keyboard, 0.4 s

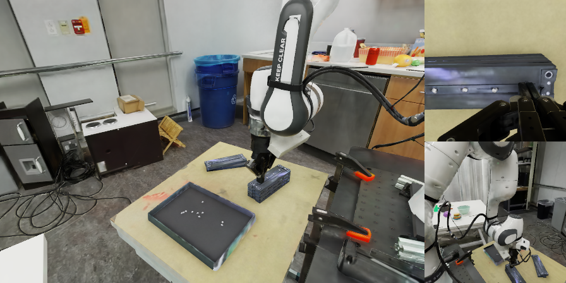R 137 445 571, 0 100 -1, -78 -1 -63, 5. Camera 398, -2 47 88, 100 4 0

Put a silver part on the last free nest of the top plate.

> a1 s1 z11
